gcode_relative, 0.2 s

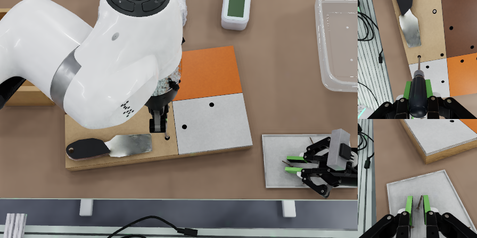R 340 -241 21, 19 76 -62, 97 -24 0, 21. L 399 56 210, 0 0 -100, 100 4 0, 27. Camera 153 0 856, 34 3 -94, 1 -100 -3

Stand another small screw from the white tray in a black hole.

T1 G91 G1 X0.1 Y-0.7 Z-3.0 A0.0 B0.0 C0.0 S21.1
T2 G91 G1 X0.0 Y0.5 Z-1.7 A0.1 B-0.1 C-9.7 S0.0
